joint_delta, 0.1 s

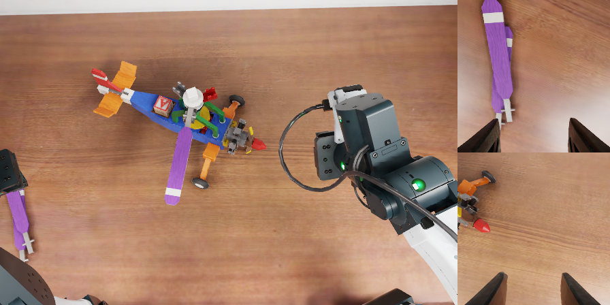R joints 22 66 65 -51 8 11, 292 -154 245, 60 10 -79, 15 -99 -1, 39. L joints 36 94 77 -68 3 15, 257 425 147, 9 1 -100, 36 -93 2, 50. Camera 24 20 904, 36 0 -93, -3 -100 -1

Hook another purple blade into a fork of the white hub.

R500500500500500500501 L541570553490486523500
